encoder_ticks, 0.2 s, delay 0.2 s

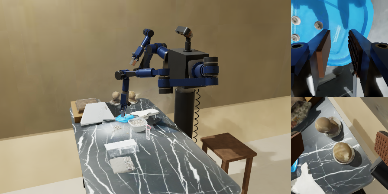R joints -86 72 149 -99 147 46, 233 -503 325, 55 1 -83, -51 -78 -35, 74. L joints -4 108 -25 81 -73 -28, 440 -65 48, 9 -4 -99, 51 86 1, 20. Camera 894 1678 847, -32 -88 -34, -94 34 0
1072,2869,3739,925,3719,2567,74,2001,3281,1761,2970,1215,1734,20

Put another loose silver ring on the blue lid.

1072,2869,3739,925,3719,2567,74,2024,3207,1820,2972,1204,1660,21
